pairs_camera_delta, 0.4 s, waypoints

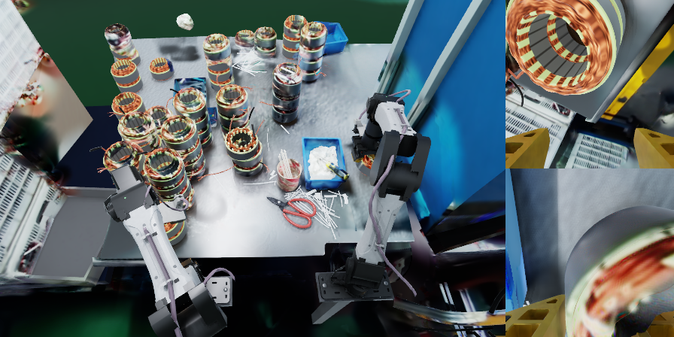R 385 -35 994, 7 58 81, 100 -7 -3, 29. L -283 156 775, -25 40 88, 38 88 -29, 58. Camera 898, -3 -57 -82

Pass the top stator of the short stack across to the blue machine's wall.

R: position x=+19 y=-67 z=+30 rotation rx=+6.2 ry=+3.9 rz=-7.0 grip=-29 | L: position x=+25 y=-10 z=+13 rotation rx=+4.5 ry=+8.7 rz=-2.5 grip=+1
